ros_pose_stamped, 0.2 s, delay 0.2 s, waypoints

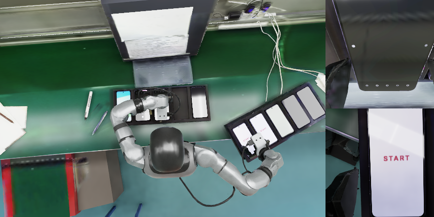R 26 -401 91, 43 20 -88, 42 -91 0, 79. L 273 16 50, 23 0 -97, 2 100 1, 76. Camera 40 26 1257, 15 -1 -99, -7 -100 0
right_pose: {position: {x: 0.0258, y: -0.4007, z: 0.0909}, orientation: {x: -0.946, y: -0.210, z: -0.241, w: 0.052}}
right_gripper: {position: 0.0791}
left_pose: {position: {x: 0.2734, y: 0.0160, z: 0.0496}, orientation: {x: 0.013, y: 0.993, z: 0.001, w: 0.117}}
left_gripper: {position: 0.0755}

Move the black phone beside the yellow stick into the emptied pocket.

right_pose: {position: {x: 0.0254, y: -0.4008, z: 0.0917}, orientation: {x: -0.946, y: -0.211, z: -0.240, w: 0.052}}
right_gripper: {position: 0.0798}
left_pose: {position: {x: 0.2736, y: 0.0146, z: 0.0511}, orientation: {x: 0.010, y: 0.993, z: 0.003, w: 0.116}}
left_gripper: {position: 0.0617}
